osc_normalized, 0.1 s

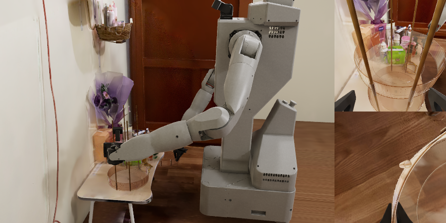R 376 -283 109, 19 31 -93, 90 -43 4, 6. L 565 429 540, 18 -94 -30, -98 -19 0, 89. Camera 145 1791 1233, 13 -93 -34, -99 -14 0

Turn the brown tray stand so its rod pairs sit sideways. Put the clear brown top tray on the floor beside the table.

[0.026, -0.003, -0.080, -0.005, -0.002, -0.039, 1.00, -0.003, 0.015, 0.003, -0.006, -0.007, 0.019, -1.00]
